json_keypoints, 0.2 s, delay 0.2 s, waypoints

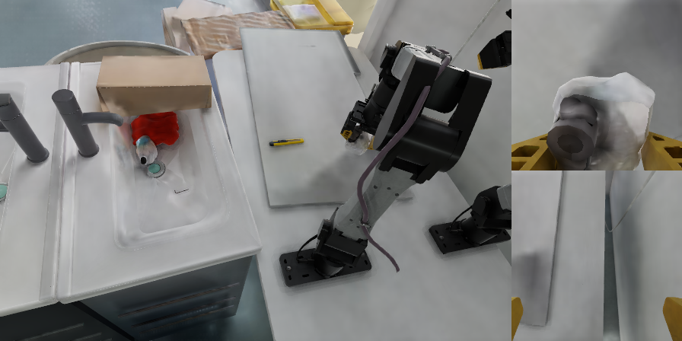R 275 -240 310, 45 1 -89, 1 -100 -1, 94. L 258 33 109, 5 -2 -100, -62 -78 -2, 51. Camera -171 467 663, 55 -22 -81, -22 -97 11
{"right": {"points": [220.1, -241.2, 416.5, 274.2, -182.7, 310.3, 274.8, -296.5, 308.9]}, "left": {"points": [251.4, 35.3, 228.4, 235.7, 5.8, 107.9, 279.7, 61.1, 109.3]}}

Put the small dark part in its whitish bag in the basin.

{"right": {"points": [220.1, -241.1, 416.7, 274.3, -182.5, 310.5, 275.0, -296.5, 309.2]}, "left": {"points": [241.8, 130.3, 222.2, 246.9, 120.2, 101.8, 256.9, 148.9, 103.6]}}
